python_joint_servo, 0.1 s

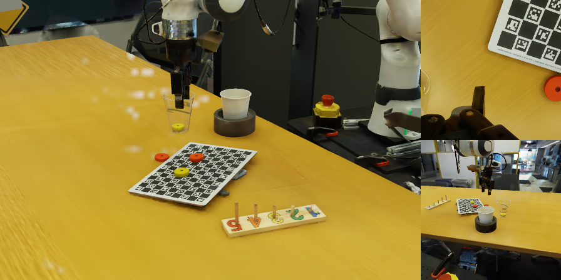R joints -16 22 10 -107 -3 130 25, 628 -71 136, 0 3 -100, 51 86 3, 68. Camera 1057 1198 614, -34 -85 -40, -93 37 0
arm.servo_j([-0.282, 0.385, 0.174, -1.874, -0.061, 2.262, 0.441])
arm.gripper.move(0.068)

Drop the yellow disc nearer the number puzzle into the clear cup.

arm.servo_j([-0.204, 0.457, 0.170, -1.806, -0.111, 2.264, 0.551])
